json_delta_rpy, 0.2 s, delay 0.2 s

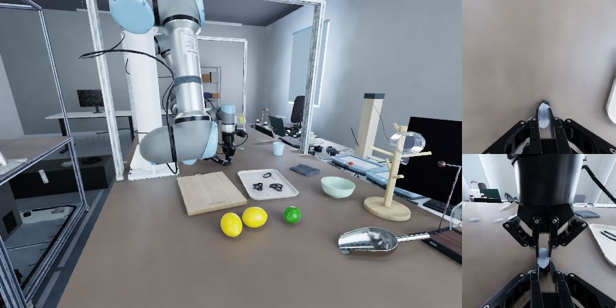R 385 -68 17, 81 15 -57, 18 -98 0, 29. L 417 -60 33, 0 -1 -100, 18 -98 1, 25. Camera 49 -1247 464, 29 91 -31, 95 -31 0

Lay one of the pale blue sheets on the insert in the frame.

{"right": {"position": {"x": 0.4, "y": 0.4, "z": 0.0}, "grip": 0.00}, "left": {"position": {"x": -0.2, "y": 0.0, "z": -2.2}, "grip": 0.00}}
